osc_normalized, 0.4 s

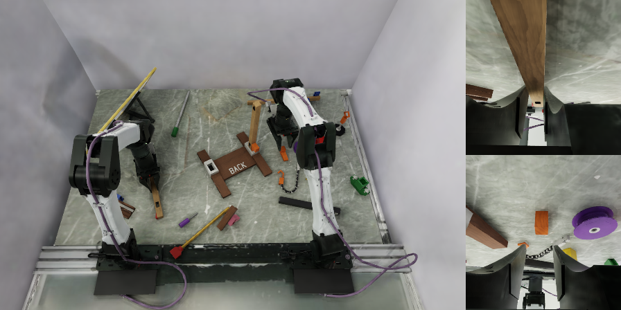R 407 -225 56, -14 -4 -99, 28 -96 0, 37. L 249 262 21, -24 -8 -97, 31 -95 0, 20. Camera -180 -11 963, 51 -2 -86, -1 -100 1

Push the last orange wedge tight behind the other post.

[-0.010, -0.004, -0.073, -0.001, 0.001, -0.001, 0.12, 0.000, 0.000, 0.000, 0.000, 0.000, 0.000, 1.00]
